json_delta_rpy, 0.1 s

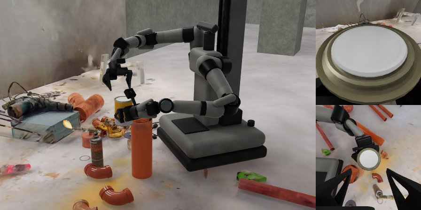R 506 109 494, -1 71 -70, 100 4 3, 90. L 508 158 376, 35 -86 -38, -93 -36 -4, 84. Camera 891 1625 974, -33 -88 -34, -94 35 0

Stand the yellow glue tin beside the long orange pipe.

{"left": {"position": {"x": -3.3, "y": 7.2, "z": -24.2}, "rotation": {"roll": -0.4, "pitch": 0.2, "yaw": 1.5}, "grip": 0.48}}
